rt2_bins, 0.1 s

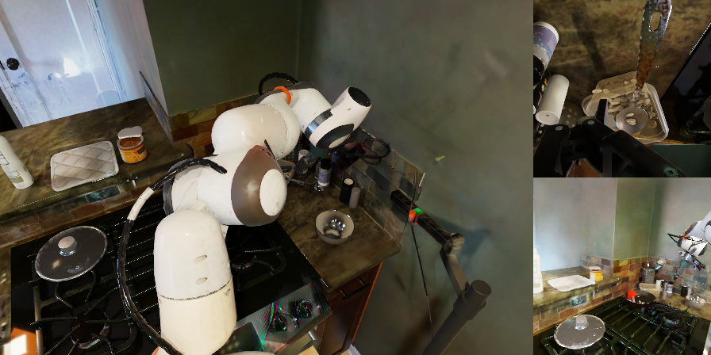R 489 -521 175, 38 13 -91, -28 96 2, 88. Camera -199 5 893, 66 -36 -66, -49 -87 -1

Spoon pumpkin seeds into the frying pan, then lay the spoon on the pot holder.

0 128 128 128 128 128 128 0
